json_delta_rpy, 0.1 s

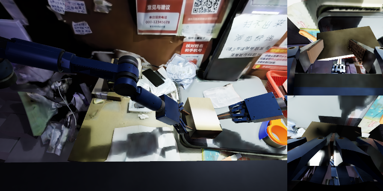R 287 -317 149, 14 68 -72, -99 5 -15, 0. L 273 -186 139, 3 -71 -70, 99 -5 9, 60. Base. Head 0 53. Camera 23 1 648, 60 -1 -80, -1 -100 0

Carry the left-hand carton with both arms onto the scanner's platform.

{"right": {"position": {"x": -0.7, "y": -6.1, "z": 0.5}}, "left": {"position": {"x": -1.0, "y": -6.0, "z": -0.1}, "grip": 0.79}}
